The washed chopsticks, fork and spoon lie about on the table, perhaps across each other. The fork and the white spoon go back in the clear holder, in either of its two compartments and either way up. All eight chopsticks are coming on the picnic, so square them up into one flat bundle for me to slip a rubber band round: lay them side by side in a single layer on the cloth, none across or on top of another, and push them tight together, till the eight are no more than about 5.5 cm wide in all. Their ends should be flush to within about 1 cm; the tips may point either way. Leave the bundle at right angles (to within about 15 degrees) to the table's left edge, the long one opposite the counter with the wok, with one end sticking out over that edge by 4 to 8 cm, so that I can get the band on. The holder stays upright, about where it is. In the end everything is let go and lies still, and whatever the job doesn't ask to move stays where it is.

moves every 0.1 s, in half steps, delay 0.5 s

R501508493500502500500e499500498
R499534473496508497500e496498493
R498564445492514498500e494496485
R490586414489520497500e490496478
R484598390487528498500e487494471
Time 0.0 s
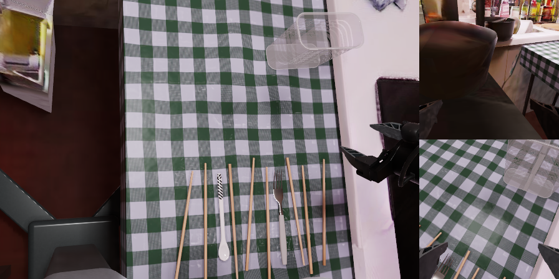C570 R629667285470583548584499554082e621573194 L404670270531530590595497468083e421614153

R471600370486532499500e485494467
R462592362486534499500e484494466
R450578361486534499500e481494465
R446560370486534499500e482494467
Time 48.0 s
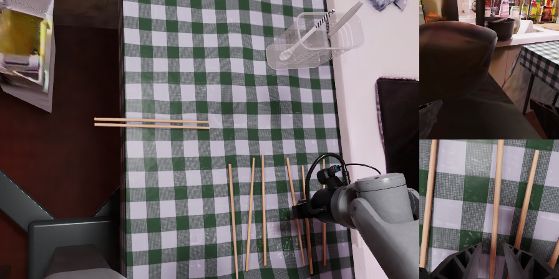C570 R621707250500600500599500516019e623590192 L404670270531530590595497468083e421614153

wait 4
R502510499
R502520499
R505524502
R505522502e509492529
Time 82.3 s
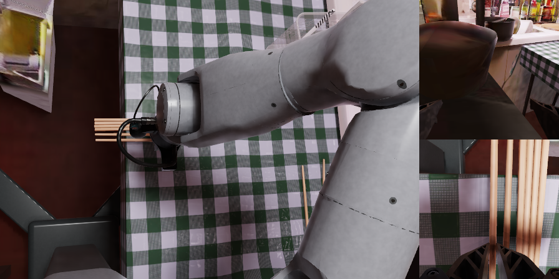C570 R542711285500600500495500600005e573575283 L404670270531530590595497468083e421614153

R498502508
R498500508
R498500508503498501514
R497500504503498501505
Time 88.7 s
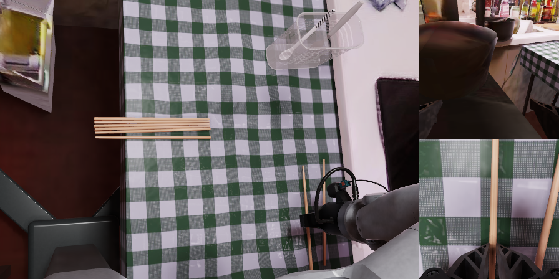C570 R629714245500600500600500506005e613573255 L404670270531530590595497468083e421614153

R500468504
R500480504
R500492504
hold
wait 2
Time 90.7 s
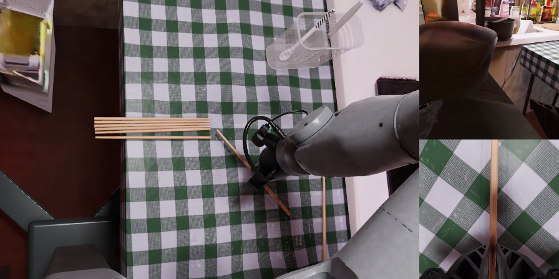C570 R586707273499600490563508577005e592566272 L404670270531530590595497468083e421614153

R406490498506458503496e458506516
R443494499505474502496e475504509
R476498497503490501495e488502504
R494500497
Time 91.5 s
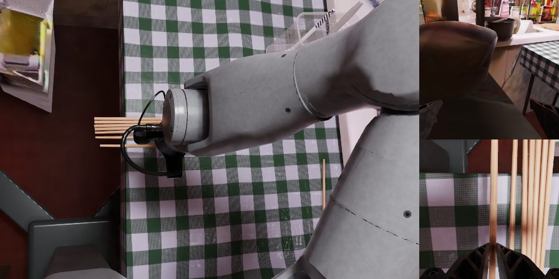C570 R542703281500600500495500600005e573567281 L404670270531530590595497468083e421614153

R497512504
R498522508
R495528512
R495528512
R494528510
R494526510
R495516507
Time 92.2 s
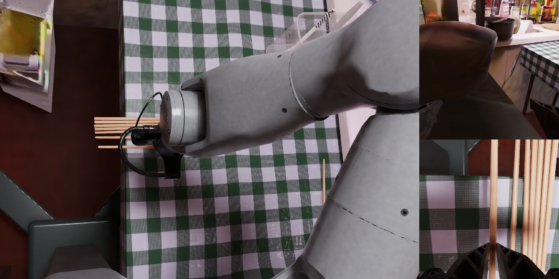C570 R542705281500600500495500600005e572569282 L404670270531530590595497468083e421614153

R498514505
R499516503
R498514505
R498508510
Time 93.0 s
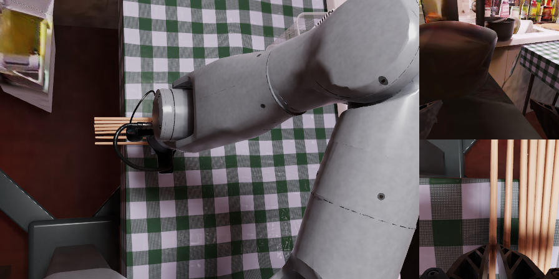C570 R541713284500600500495500600005e570576284 L404670270531530590595497468083e421614153

hold
hold
hold
hold
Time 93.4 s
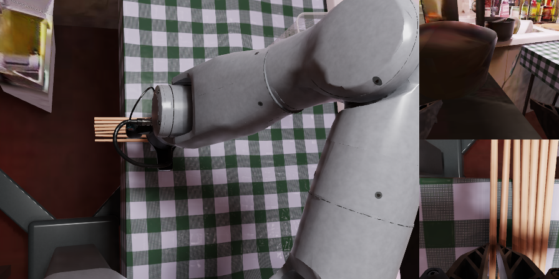C570 R541714285500600500495500600007e570576285 L404670270531530590595497468083e421614153

hold
R501490502
R500478500
R500470500500500500510
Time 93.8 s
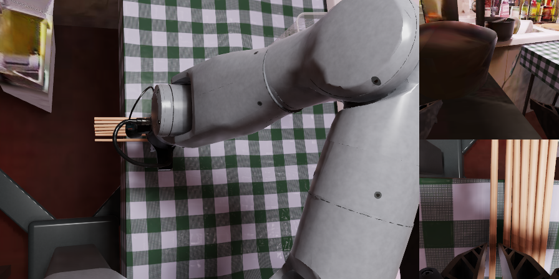C570 R541714285500600500494500600010e569576285 L404670270531530590595497468083e421614153

R500468500500502500510
R501474502500502500507
R500488500
hold
hold
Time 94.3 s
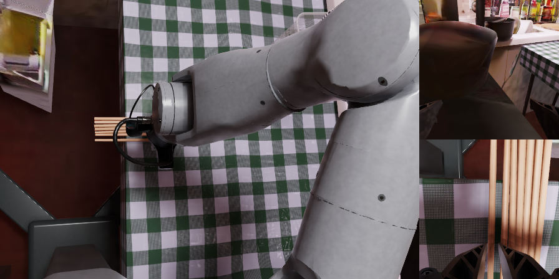C570 R541710285500600500494500600013e570574284 L404670270531530590595497468083e421614153

hold
R509500500500504500500e506498499
R536502503497514499500e516496496
R572502507495528496500e529492491
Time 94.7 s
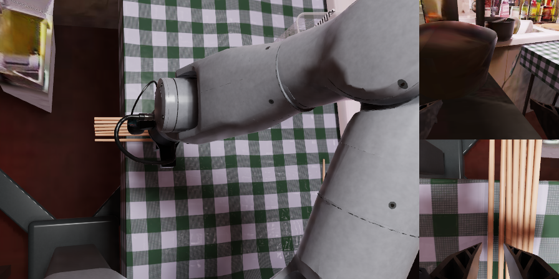C570 R541707286500600500494500600019e571571283 L404670270531530590595497468083e421614153

R608504510494542492500e542490484
R633502506494554492500e554488478
R654502499494564494500e565488472
R665498486495572496500e570488465
R674496473498578496500e573490459
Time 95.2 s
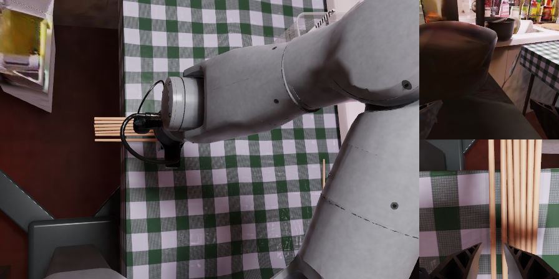C570 R548708286501600498504502600019e574570282 L404670270531530590595497468083e421614153

R672496460501580497500e575492453
R668496444503578496500e575496449
R656496432505576497500e571500446
R643496423506574499500e566504444
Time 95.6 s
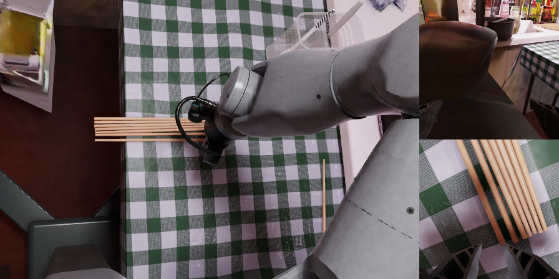C570 R577708284503600491547507588019e585568277 L404670270531530590595497468083e421614153

R630498417508568498500e559508445
R616498415507558496500e551510448
R594500418507550496500e543510454
R574500431507540496500e534510461
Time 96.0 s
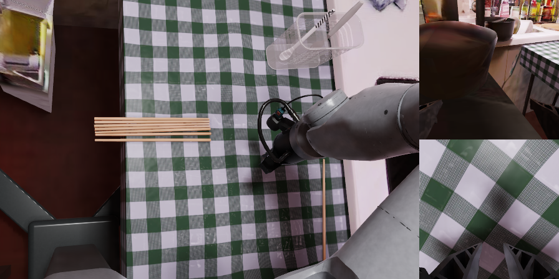C570 R609707274499600492587505550019e599567267 L404670270531530590595497468083e421614153

R553500442504528498500e525508471
R529500466504516498500e515504481
R512500489502508499500e507502492
hold
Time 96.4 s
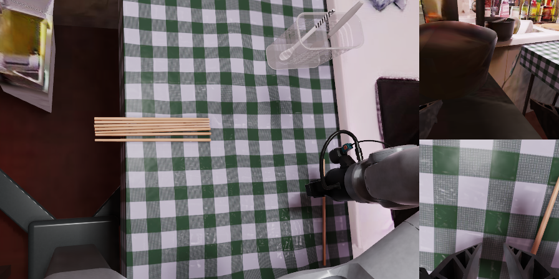C570 R633707257499600498600502509019e609568258 L404670270531530590595497468083e421614153

hold
hold
hold
R503510501
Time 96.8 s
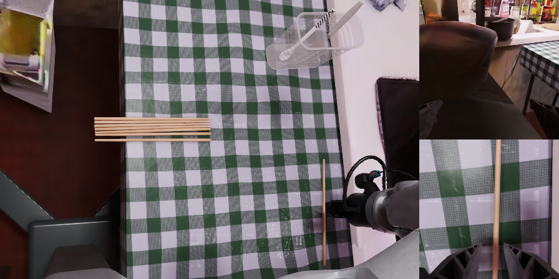C570 R640707249500600500600500495019e613570254 L404670270531530590595497468083e421614153

R504520500500498500500
R504524495
R503522494
R502520495
R502518495
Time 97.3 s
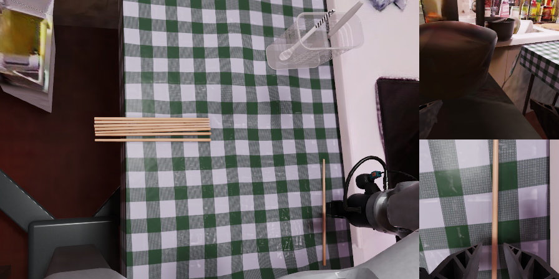C570 R640707250500600500600501495019e613570253 L404670270531530590595497468083e421614153

R502514495
R503510496
R501510497
R501506497499498498480
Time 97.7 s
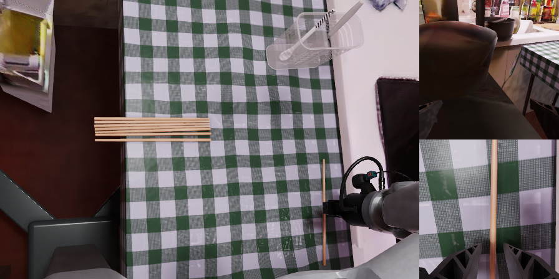C570 R640712250499600500600501496019e615573252 L404670270531530590595497468083e421614153

R501502497499498498480
R501500497500498500492
hold
hold
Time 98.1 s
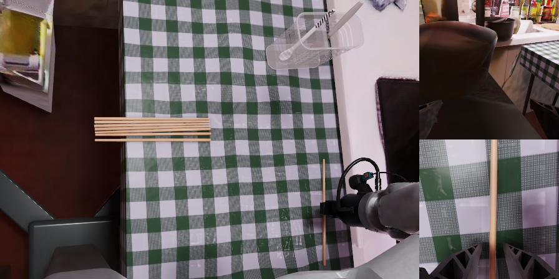C570 R640714250499600500600501496019e616575251 L404670270531530590595497468083e421614153

hold
R501488497
R501476497
R499470503
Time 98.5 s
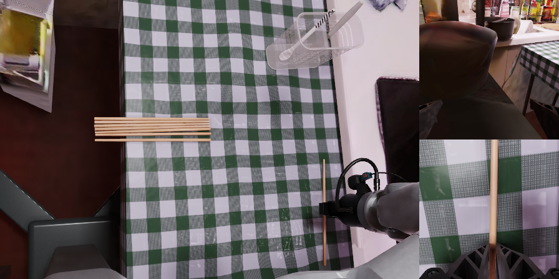C570 R640714250500600500600500496005e616575251 L404670270531530590595497468083e421614153

R499468507
R500480504
R500492504
hold
hold
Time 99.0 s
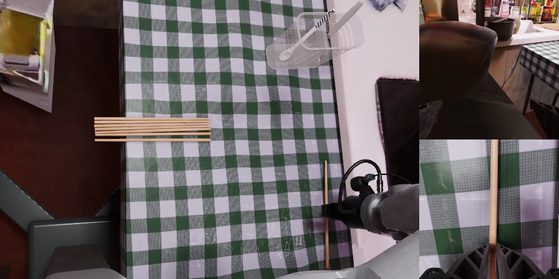C570 R641711249500600500600500497005e615573252 L404670270531530590595497468083e421614153

R491500509500498500495e497498504
R471500527498488501495e491494512
R442500554496474505495e479490525
R413500574494460506495e466488539
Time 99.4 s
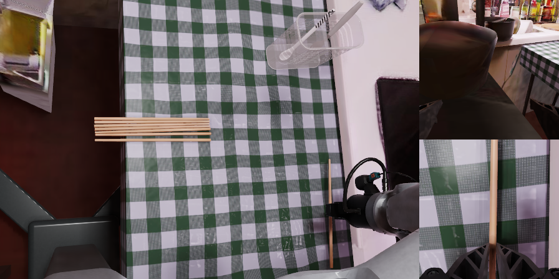C570 R641708249500600500600500497005e613571253 L404670270531530590595497468083e421614153

R386500584494446506495e456486549
R360498586492434506495e445486554
R344496581491424505495e435486557
R329496574494418501495e429490558
R318494559498414501495e424492557
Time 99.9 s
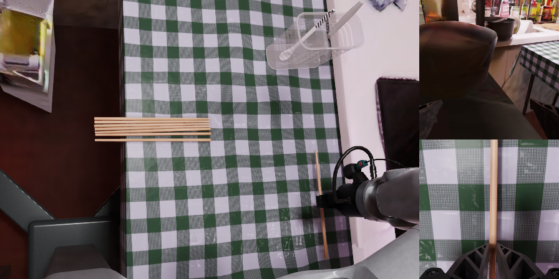C570 R630708258498600497599502513005e609569258 L404670270531530590595497468083e421614153

R313492541501412502495e419496552
R317490523504412503495e420500545
R323490509505416504495e423504539
R340488497507428505495e431506532
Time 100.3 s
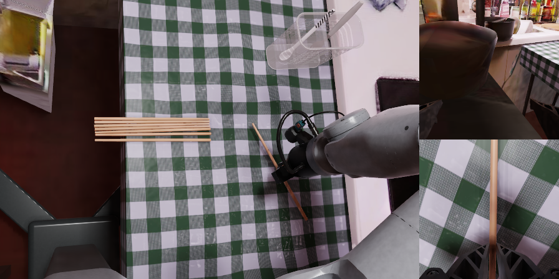C570 R600708275499600490579506561005e598567268 L404670270531530590595497468083e421614153

R363488490508440507495e441506525
R396490483506454506495e455506517
R439494487505472504495e472504511
R474498494501488502495e488502504
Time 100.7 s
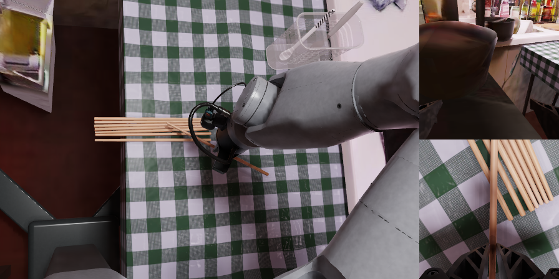C570 R564705282503600494529505596005e583566277 L404670270531530590595497468083e421614153

R494500497
hold
hold
hold
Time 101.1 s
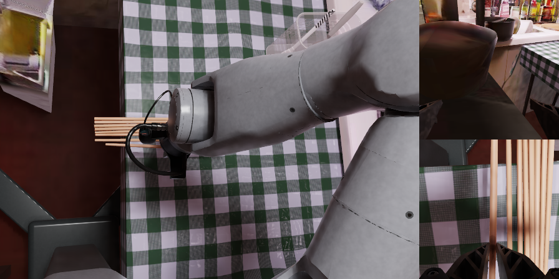C570 R543703280500600500496500600005e574567281 L404670270531530590595497468083e421614153

R498512505
R496524509
R496530509
R495530507
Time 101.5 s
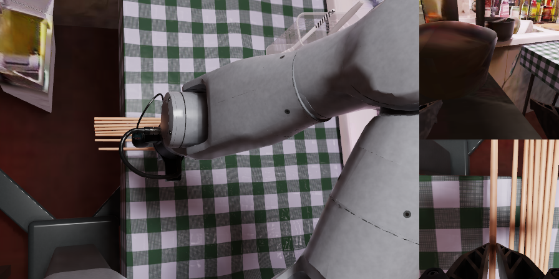C570 R542703279500600499495501600005e573568281 L404670270531530590595497468083e421614153

R495528507
R495526507
R497522506
R497520504
R497514506
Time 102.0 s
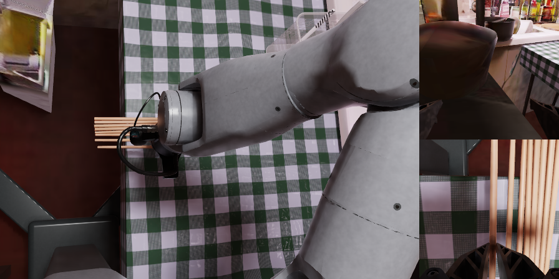C570 R542708281500600499495501600005e572571283 L404670270531530590595497468083e421614153

R498508508
R498502508
R498500508
R498500505501498502514
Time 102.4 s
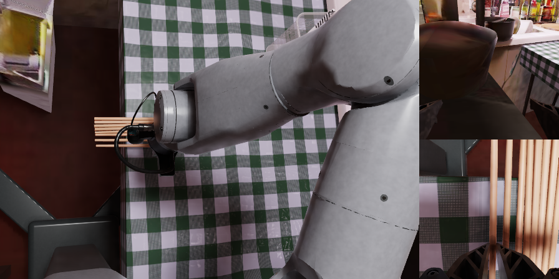C570 R541713282500600499495501600005e571575284 L404670270531530590595497468083e421614153

R497500504501498502505
hold
hold
hold
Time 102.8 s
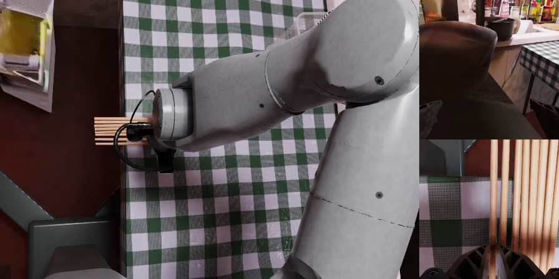C570 R541714284500600499495501600005e570576285 L404670270531530590595497468083e421614153

hold
hold
R501488502
R501478502
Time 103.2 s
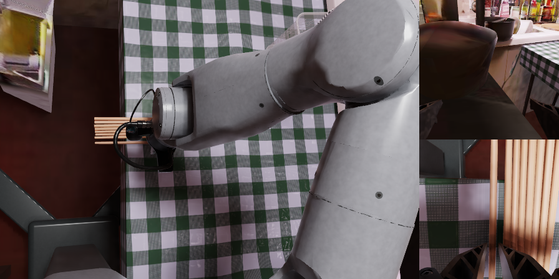C570 R541714284500600500494500600010e570576284 L404670270531530590595497468083e421614153

R500480504502500499540
R502490508502502499540
R500494509500502500540
R498494510500500500528
R499494512500500500516
R498496510500500500506
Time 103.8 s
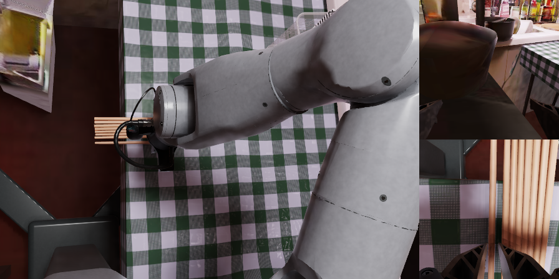C570 R541711285500600500494500600022e570574284 L404670270531530590595497468083e421614153

R497496511
R496496509
R497496511
R498496510
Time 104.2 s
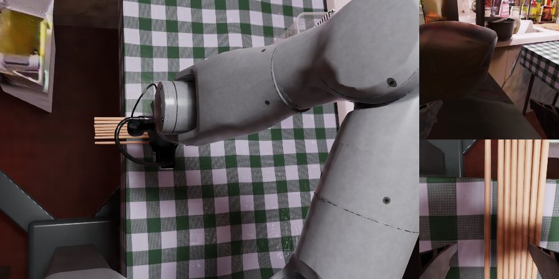C570 R541710286500600499494501600068e570573284 L404670270531530590595497468083e421614153

R498494508
R498494508
R498496508
R498496510
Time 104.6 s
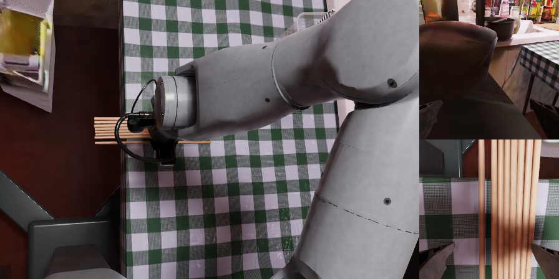C570 R541709287500600499494501600069e570572284 L404670270531530590595497468083e421614153

R497496511
R498496508
R497498504
hold
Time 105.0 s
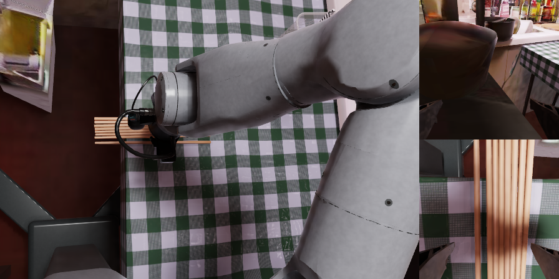C570 R541709288500600499494501600069e570572283 L404670270531530590595497468083e421614153

hold
hold
R498504501
R499508503
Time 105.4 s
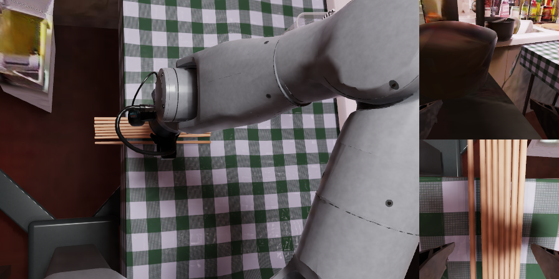C570 R541708290500600500494500600069e570572283 L404670270531530590595497468083e421614153

R501510502
R501510502
R501510502
R503510501
R503508501
R503508501
R503506501
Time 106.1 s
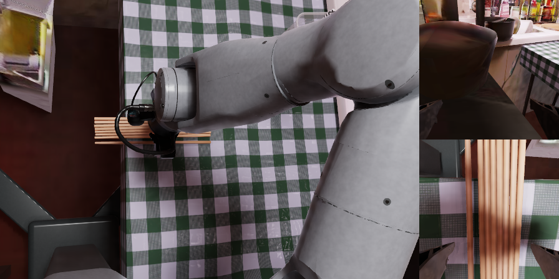C570 R541710290500600500494500600069e570573284 L404670270531530590595497468083e421614153

R502508499
R502508499
R502510499
R503510501
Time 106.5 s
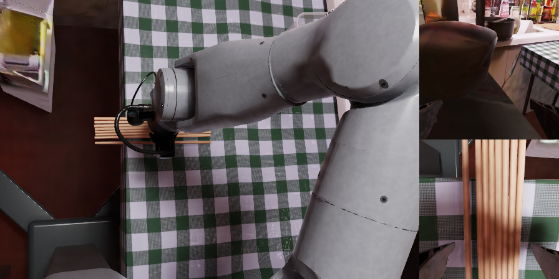C570 R541711291500600500494500600069e570574284 L404670270531530590595497468083e421614153

R502508499
R502508499
R502508499
R502506499500500500474
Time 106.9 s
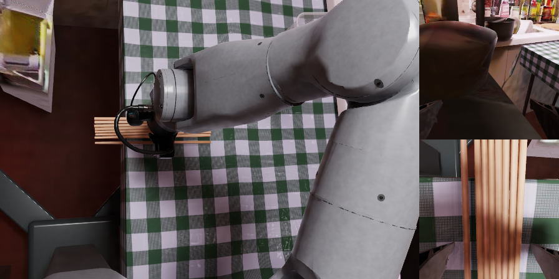C570 R541712290500600500494500600069e569575284 L404670270531530590595497468083e421614153

R502502499500500500474
R503502501500500500485
hold
R504502500
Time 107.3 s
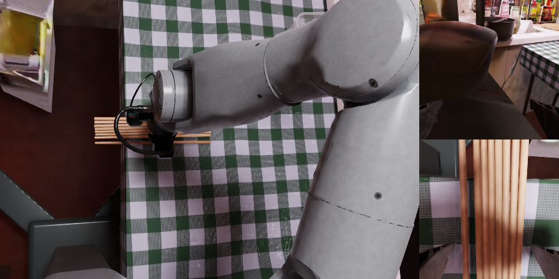C570 R541713290500600500494500600069e569576285 L404670270531530590595497468083e421614153

hold
hold
hold
hold
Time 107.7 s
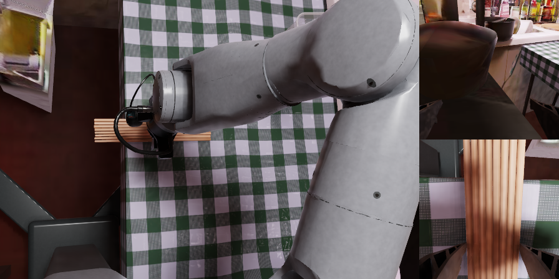C570 R541713291499600500494500600047e569576285 L404670270531530590595497468083e421614153

hold
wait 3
R500500500500500500515
R500500500500500500515
R498498501500500500510
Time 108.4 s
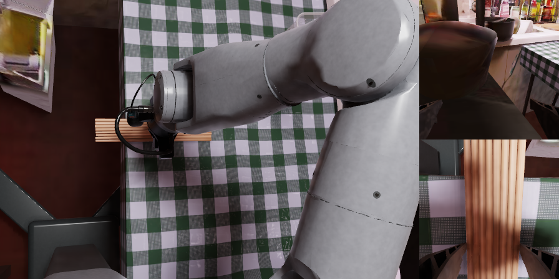C570 R541714290500600500494500600047e569576285 L404670270531530590595497468083e421614153

R496498502
R496498502
hold
hold
R498486501500500500509
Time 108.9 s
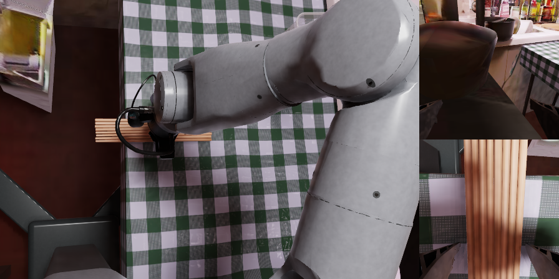C570 R542714290500600500494500600060e569576285 L404670270531530590595497468083e421614153

R498476501500500500509
R498476501500500500505
R503476501500500500513
R506472499500500500513
R509470500500502500508
R511470499
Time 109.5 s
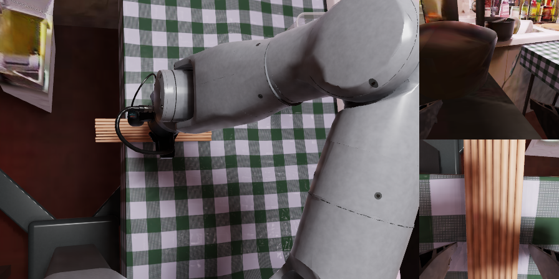C570 R541712291500600500494500600068e569575284 L404670270531530590595497468083e421614153

R509474500
R509474500
R511472499
R512470501
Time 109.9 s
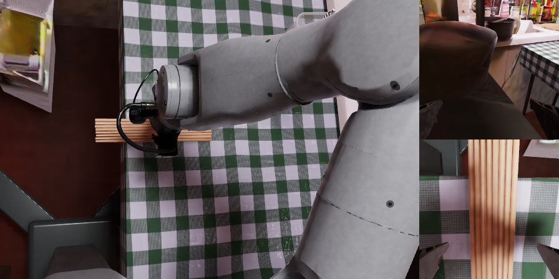C570 R542706291500600500494500600081e571570283 L404670270531530590595497468083e421614153

R512470501
R510474502
R504484500
R502494499
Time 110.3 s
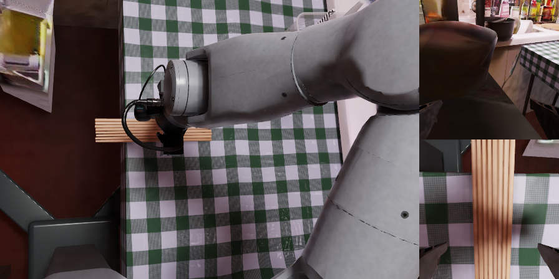C570 R543701291500600499494501600081e572565280 L404670270531530590595497468083e421614153

hold
hold
hold
hold
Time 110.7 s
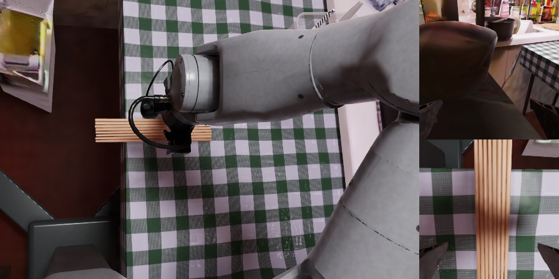C570 R545696291500600500495500600081e574561278 L404670270531530590595497468083e421614153

hold
hold
hold
hold
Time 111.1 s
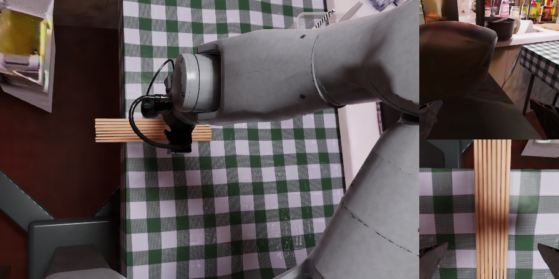C570 R545696291500600500494500600081e574560278 L404670270531530590595497468083e421614153

hold
hold
hold
hold
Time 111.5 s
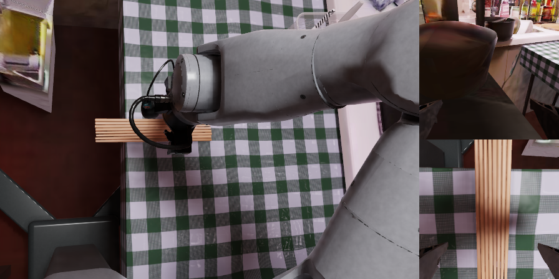C570 R545696291500600500495500600081e574560278 L404670270531530590595497468083e421614153

hold
hold
hold
hold
